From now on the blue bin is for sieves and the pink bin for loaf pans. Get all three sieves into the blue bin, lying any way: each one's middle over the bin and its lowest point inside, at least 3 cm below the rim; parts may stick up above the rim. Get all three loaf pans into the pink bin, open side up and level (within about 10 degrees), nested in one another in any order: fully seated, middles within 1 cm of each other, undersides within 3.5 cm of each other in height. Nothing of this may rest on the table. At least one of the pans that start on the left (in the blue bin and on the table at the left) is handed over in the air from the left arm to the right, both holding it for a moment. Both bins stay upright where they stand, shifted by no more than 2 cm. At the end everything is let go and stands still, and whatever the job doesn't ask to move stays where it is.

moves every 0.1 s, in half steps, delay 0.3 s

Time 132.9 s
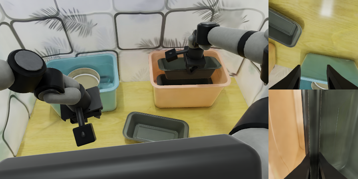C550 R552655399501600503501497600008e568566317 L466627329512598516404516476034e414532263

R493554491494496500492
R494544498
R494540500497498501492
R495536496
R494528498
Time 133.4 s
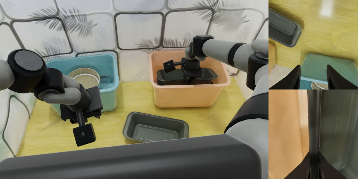C550 R552667398501600497500503600008e565574320 L466627329512598516404516476034e414532263

R494522500
R494520500
R494518498
R492518497
R493520495
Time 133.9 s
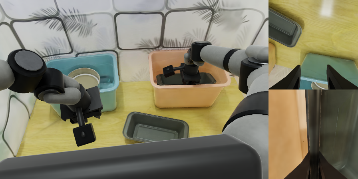C550 R552673397500600496500504600008e563578321 L466627329512598516404516476034e414532263

R492522493
R493526491
R493524491
R493522489
R491522488
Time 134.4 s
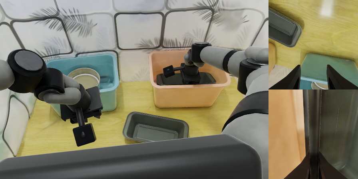C550 R552674398500600498501502600008e563579322 L466627329512598516404516476034e414532263

R491520488
R491520488
R491520488
R493520489
R493520489
R493520489
R491520488496496501522
R493520489496496501522
R493518489497496501518
R497504497
hold
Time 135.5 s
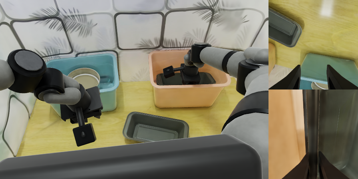C550 R552676398500600497500503600019e563579322 L466627329512598516404516476034e414532263

R504498501
hold
R502480501
R503460499
R502420505
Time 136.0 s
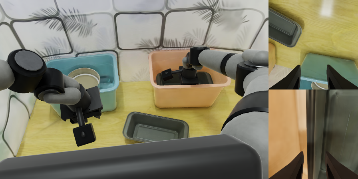C550 R550678397499600496499504600028e563580322 L466627329512598516404516476034e414532263

R506396506
R506384506503502499500
R504386501503500497500
R492396482509494499506
R481402470516488502506
